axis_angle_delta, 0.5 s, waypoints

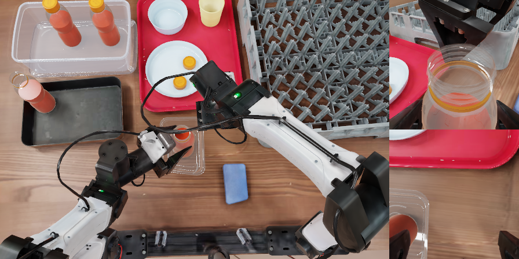R 299 -40 124, 27 5 -96, 7 -100 -3, 73. L 243 60 127, 53 -81 -26, -84 -55 -2, 60. Camera 24 31 890, 30 -1 -95, -3 -100 0

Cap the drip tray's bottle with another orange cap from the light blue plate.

right position: 12.9 8.9 -1.9; rotation: 0.06 -0.86 0.50 10.7; gripper: 6.2
left position: -0.7 0.7 -2.8; rotation: 0.39 0.86 0.31 6.5; gripper: 4.8
